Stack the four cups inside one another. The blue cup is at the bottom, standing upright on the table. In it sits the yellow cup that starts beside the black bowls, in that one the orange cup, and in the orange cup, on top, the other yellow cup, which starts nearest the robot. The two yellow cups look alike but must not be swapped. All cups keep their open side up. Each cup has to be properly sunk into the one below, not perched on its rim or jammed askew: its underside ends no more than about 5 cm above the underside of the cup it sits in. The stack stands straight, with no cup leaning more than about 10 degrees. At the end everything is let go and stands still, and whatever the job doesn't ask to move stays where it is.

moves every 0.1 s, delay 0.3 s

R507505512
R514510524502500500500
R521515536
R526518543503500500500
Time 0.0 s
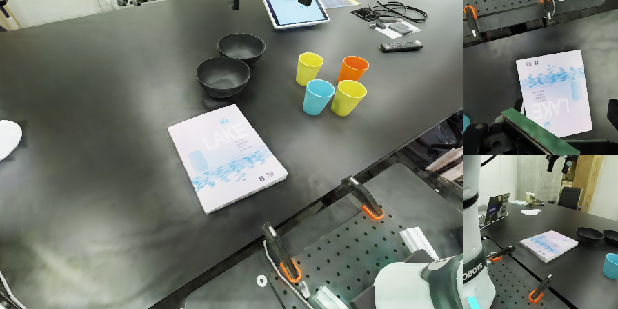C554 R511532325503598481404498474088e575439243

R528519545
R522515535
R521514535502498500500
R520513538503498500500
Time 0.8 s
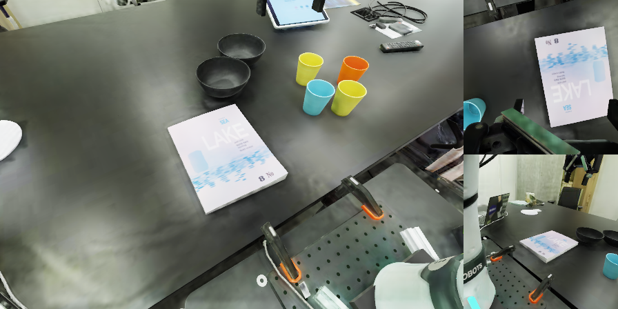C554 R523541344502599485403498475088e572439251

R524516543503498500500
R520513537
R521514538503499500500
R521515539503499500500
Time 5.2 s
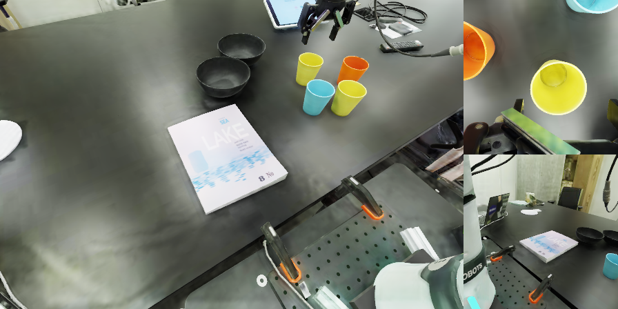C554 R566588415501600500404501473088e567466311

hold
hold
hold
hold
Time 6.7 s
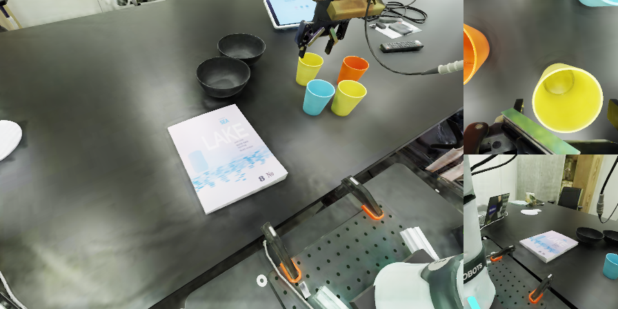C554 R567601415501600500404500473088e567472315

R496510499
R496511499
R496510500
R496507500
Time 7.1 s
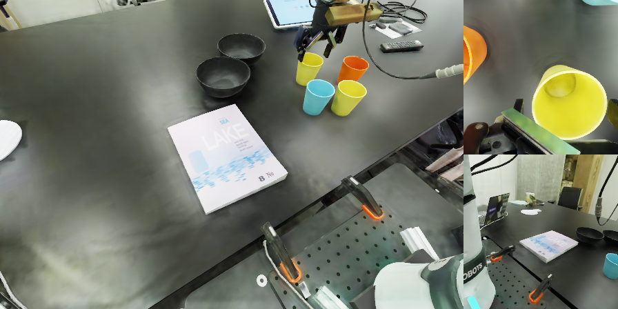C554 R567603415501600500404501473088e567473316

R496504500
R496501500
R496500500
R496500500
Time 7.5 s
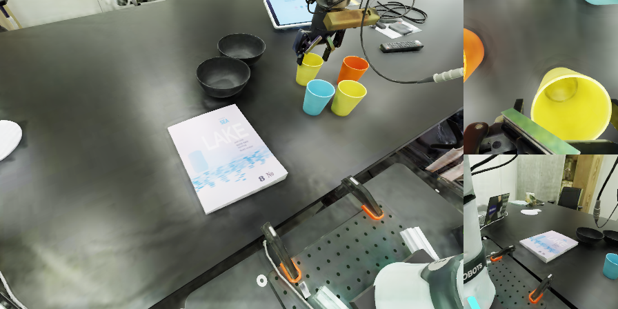C554 R567606415501600500404501473088e566474317

R496500500
R497500500
hold
hold
hold
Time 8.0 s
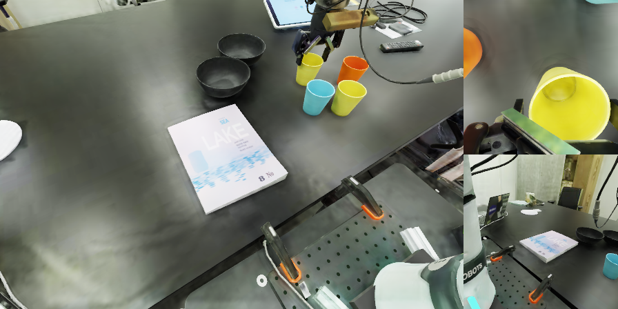C554 R566606415500600500404500473088e566474317

hold
hold
hold
R499500500500500500460
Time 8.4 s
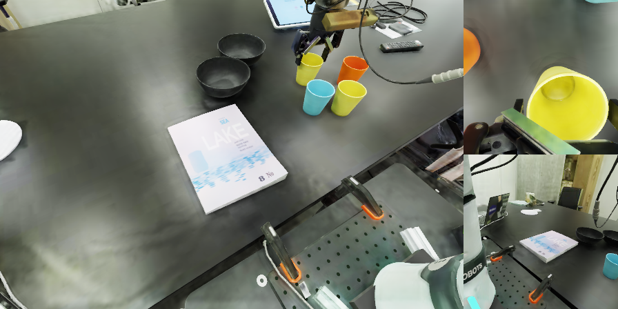C554 R566606415500600500404500473088e567474317

R499500500500500500460
R500500500500500500460
R500500500500500500460
R500500500500500500460
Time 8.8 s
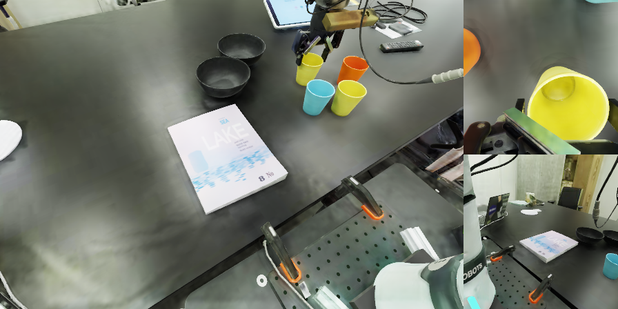C554 R566606415500600500404500473078e567474317

R500500500500500500460
hold
hold
hold
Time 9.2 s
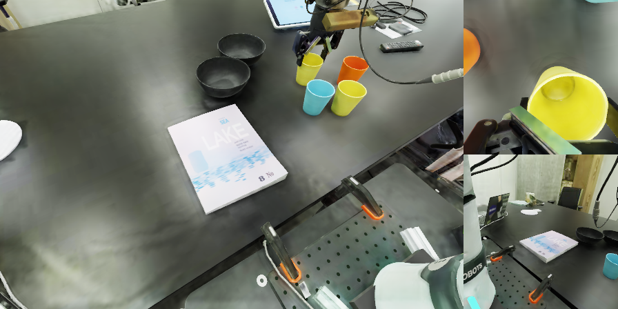C554 R566606415500600500404500473078e567473316

hold
R500488499
R500476499
R500458491500501500490
R500442481499502500490
R500437462498504500490
R501437445498506499490
R501449435498507499490
R501461429497507498490
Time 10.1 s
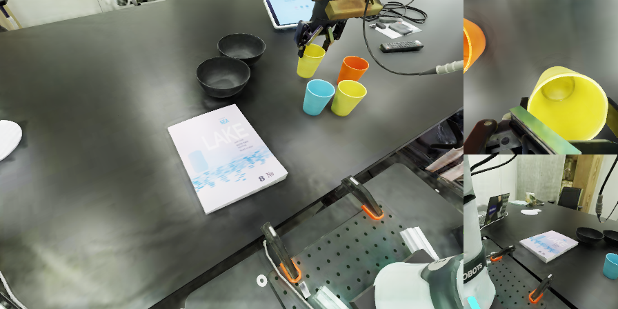C554 R565593415499600502403499474078e567467311

R502471432497507498490
R504479435498506497490
R505485441499506497490
R505488448500505497490
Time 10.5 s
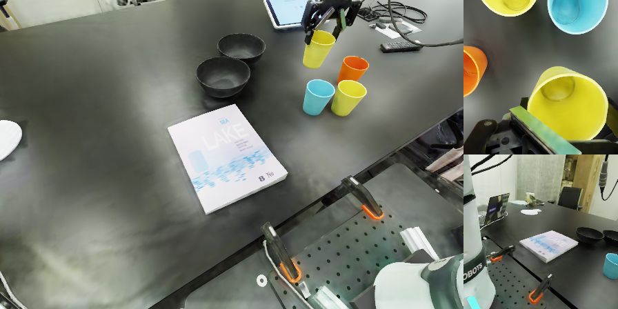C554 R564582403497600501402498479078e568457301

R505490456500505497490
R505491464500504497490
R505494471501504497490
R505497476501503497490
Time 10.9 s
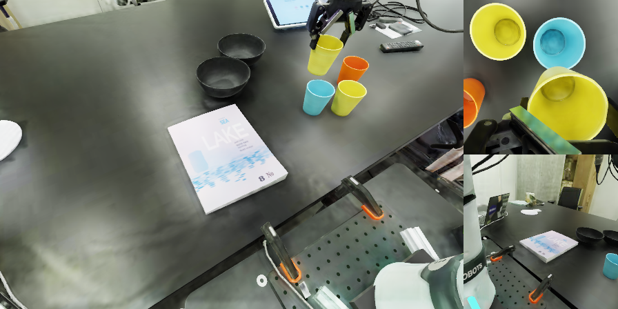C554 R564580390497600500402497482078e569450291

R505499478501503497490
R504500480501503497490
R504500481501503497490
R504499482501503497490
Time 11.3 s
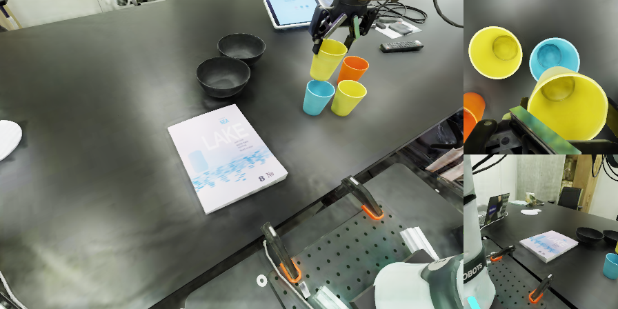C554 R564580385498600499401498484078e570448287

R504498483501503497490
R504497486501502498490
R504495489
R504495490
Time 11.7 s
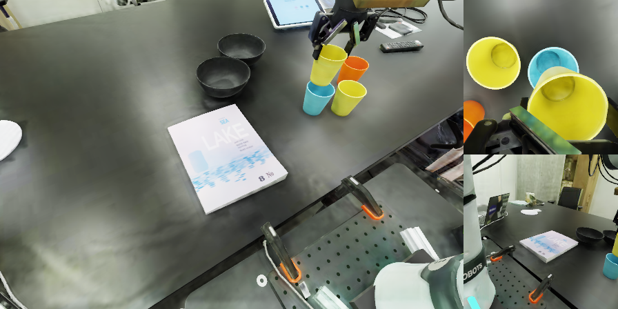C554 R564581382498600499401498486078e570447286

R504494491
R504495492
R503495493
R502496495
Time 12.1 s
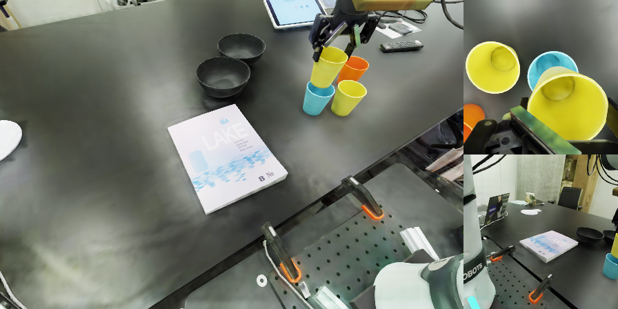C554 R564582381498600500401498486078e570447285

R501498497
hold
hold
R501501502
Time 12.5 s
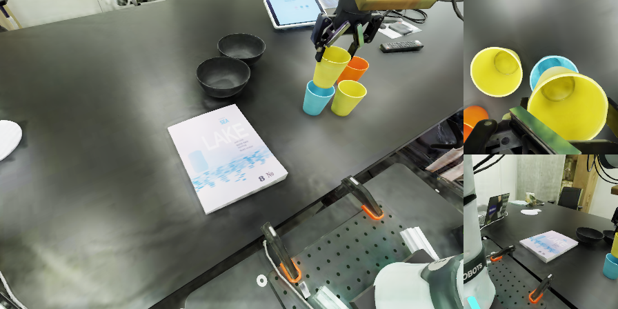C554 R565580379500600500401500487078e570446283

R500501502
R500501502
R500501502
R500501502
R500501502
R500501502
R500501502
R500501502
R500501502
R500501502
R500501502
R500501502
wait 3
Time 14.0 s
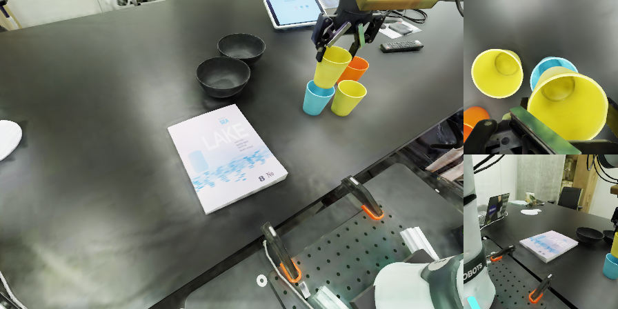C554 R565580379500600500401500487078e570446283

hold
R500509500
R500518501
R500526501
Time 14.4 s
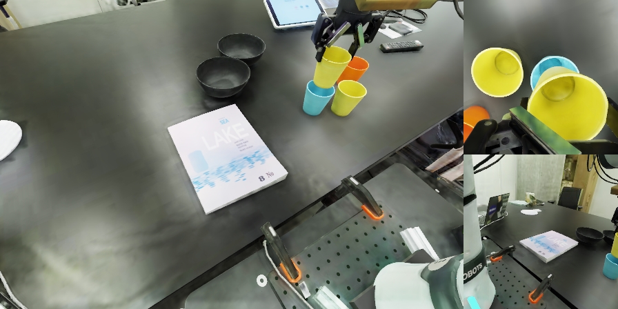C554 R565580379500600500401500487078e570446284

R500530500
R499528499
R498519499
R498515499
R497511499
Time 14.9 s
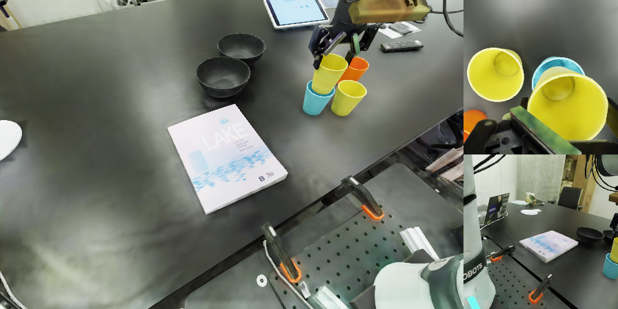C554 R565588380501600500401501487078e569448288

R497510499
R496510499
R496509499
R496509499
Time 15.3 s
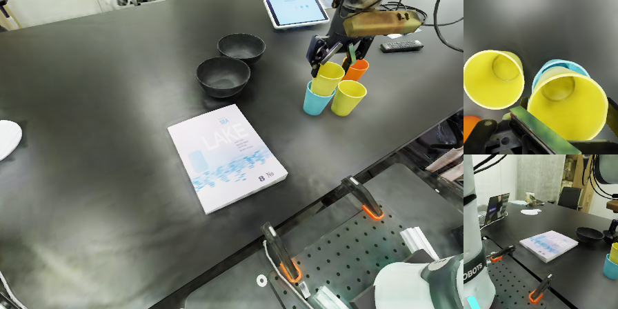C554 R566592380502600500401502487078e568450291

R496509499
R496508499
R496506499
R496504499
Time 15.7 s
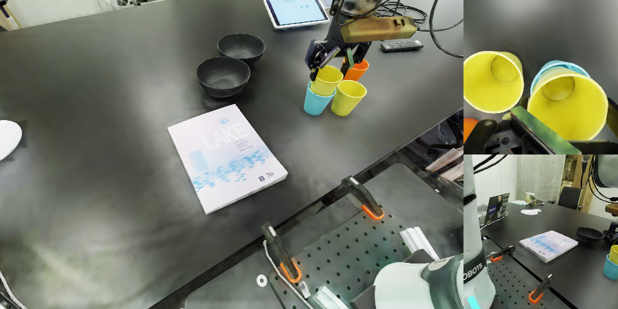C554 R566595380502600500401502487078e568451293

R496501499
R496500499
R497500500
R499500499
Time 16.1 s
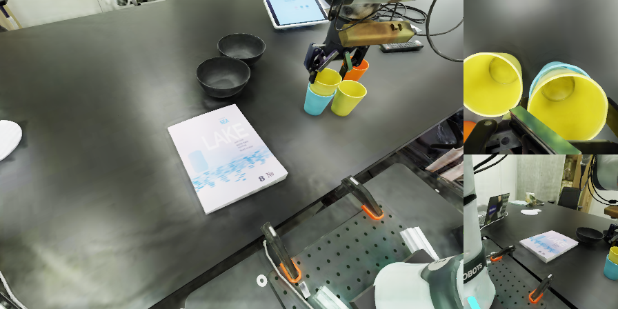C554 R566596380502600500401502487078e567452294

hold
hold
hold
hold
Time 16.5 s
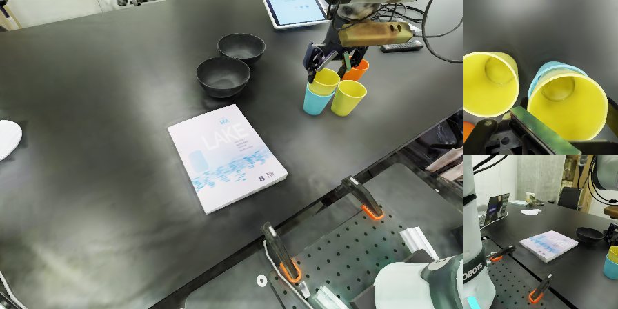C554 R565596380500600500401500487078e568452294

R500500499500500500514
R500499499500500500510
R500499499500500500510
R500499499500500500506
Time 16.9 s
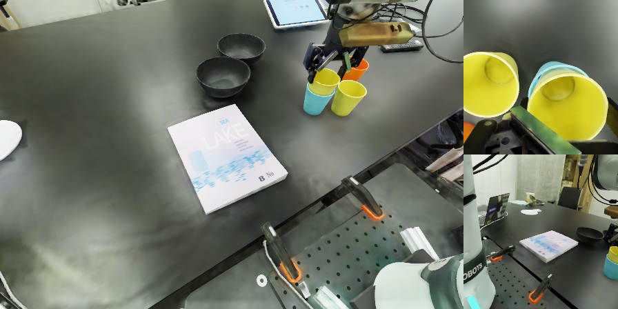C554 R565596380500600500401500487078e568452294

hold
hold
hold
hold
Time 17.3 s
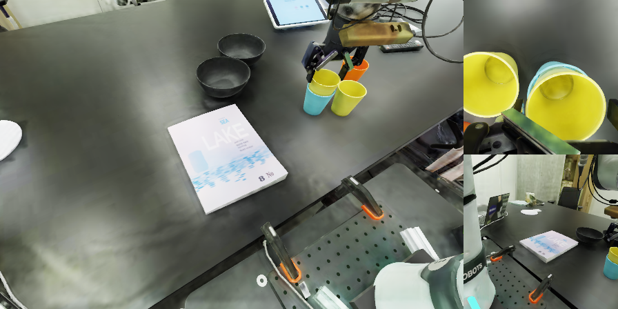C554 R565596380500600500401500487088e568451293

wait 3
R501485500
R501471500
R516460513
R530454523
R542463531
R546476535
R544489535497500498500
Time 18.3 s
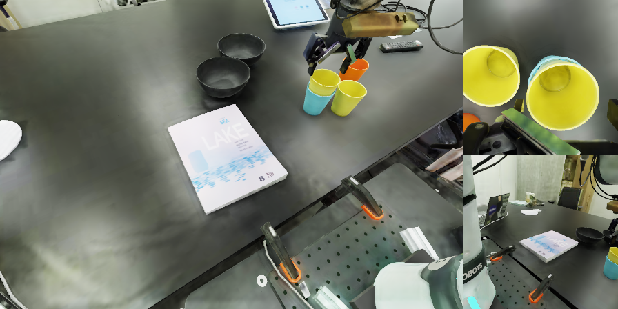C554 R566588383499600502401499487088e569450291

R531499527497500498500
R529507529497500498500
R529511531497500499500
R534512535497500499500
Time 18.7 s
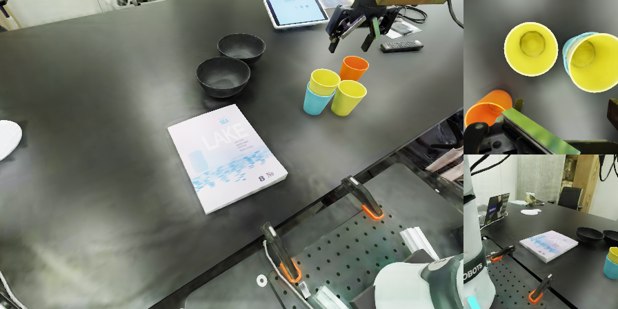C554 R579580391499600503401499488088e572450291

R530511530497500499500
R531514531497500499500
R529516530497500499500
R527517530497500500500
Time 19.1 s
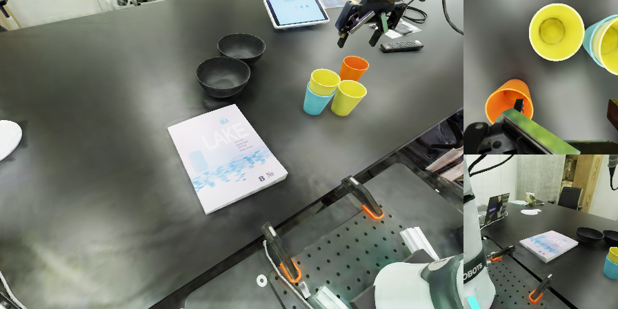C554 R588581399500600503401500488088e574453296

R525517527497500500500
R520515522497499499500
R515516518497499499500
R510516514497499499500
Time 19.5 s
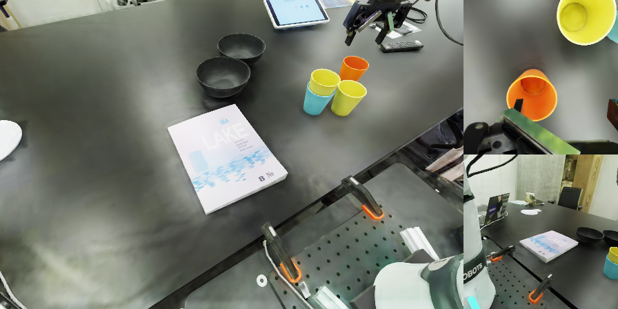C554 R595584405499600503401500488088e576458302

R508516512497500500500
R508516510497500500500
R508515509497500500500
R507514508497500500500
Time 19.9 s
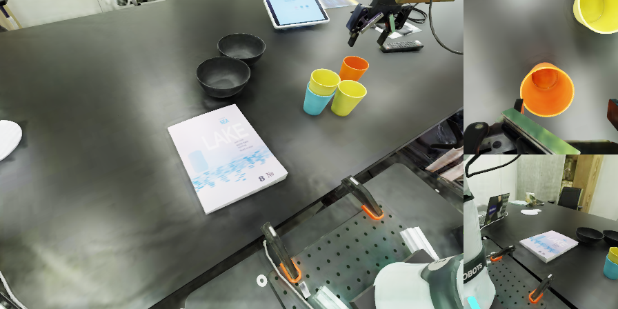C554 R599587409500600503401500487088e577462307

R507514508
R506513507
R504511506
R503508505
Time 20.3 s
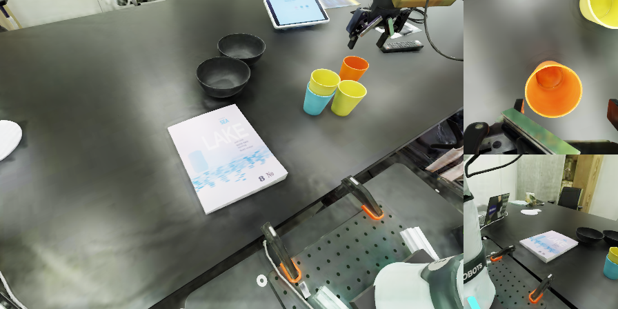C554 R600590410500600502401500488088e578464309

R501507504
R501506503
R501505503
R501504502
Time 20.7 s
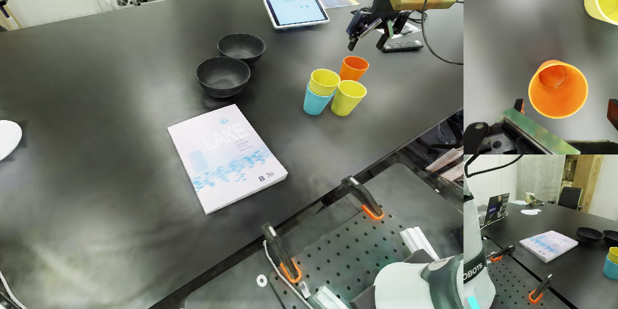C554 R601591411500600502401500488088e578466310

R501503501
hold
hold
R501498499
